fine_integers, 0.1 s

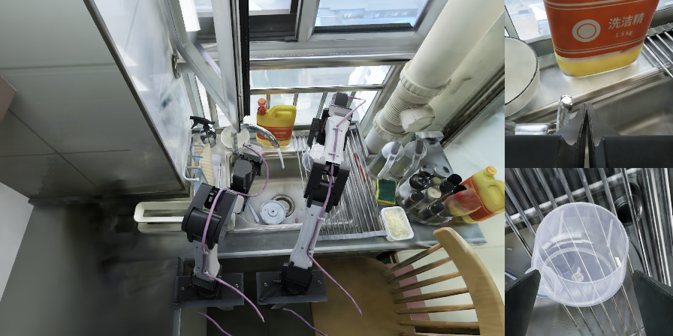R 475 -300 86, 30 -10 -95, -33 -94 -1, 87. L 451 -46 95, 92 -37 -12, -37 -93 1, 0. Camera -114 -4 982, 50 -2 -87, -4 -100 0
47451,-29953,8574,30117,-5133,4852,8700,45093,-4610,9540,21405,-4004,18881,0

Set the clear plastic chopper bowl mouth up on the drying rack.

46971,-29363,8242,30227,-4936,4498,8700,43217,-4655,10120,21593,-4011,18932,0
